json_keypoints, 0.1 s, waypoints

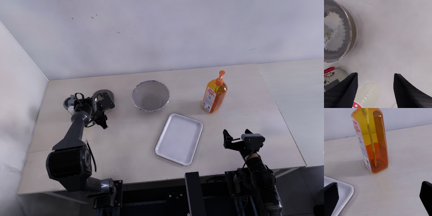R 179 -288 167, 95 5 -32, 0 -99 -15, 100. L 334 330 149, 35 5 -93, -80 -49 -33, 45. Camera -147 48 937, 53 -2 -85, -8 -100 -3
{"right": {"points": [65.7, -293.4, 205.5, 179.3, -228.3, 176.3, 179.2, -347.0, 158.3]}, "left": {"points": [291.3, 323.6, 261.4, 307.8, 313.8, 138.7, 359.8, 345.6, 160.1]}}

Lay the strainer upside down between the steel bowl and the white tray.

{"left": {"points": [216.8, 321.2, 254.0, 267.1, 302.8, 140.5, 305.1, 357.4, 172.5]}}
